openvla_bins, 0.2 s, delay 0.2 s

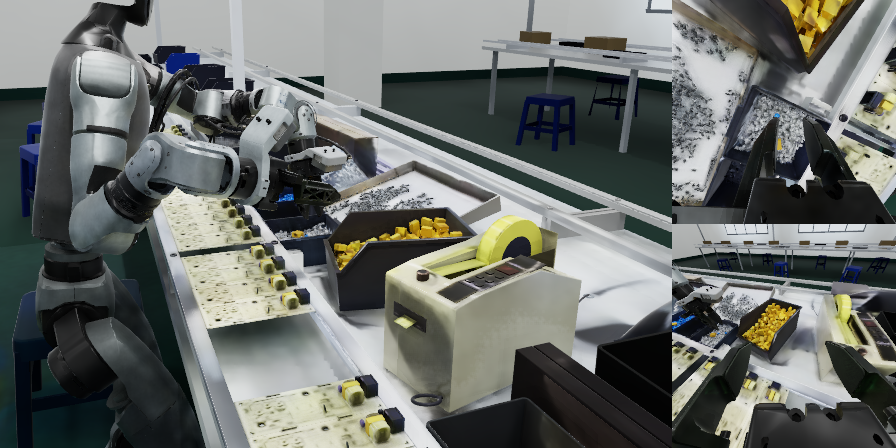R -33 -45 846, 70 8 71, 67 28 -69, 82. L -44 -21 1186, 15 99 1, -72 12 -68, 26. Camera 467, 0 -95 -33

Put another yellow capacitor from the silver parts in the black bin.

128 128 128 128 128 128 255 124 128 139 136 120 138 80
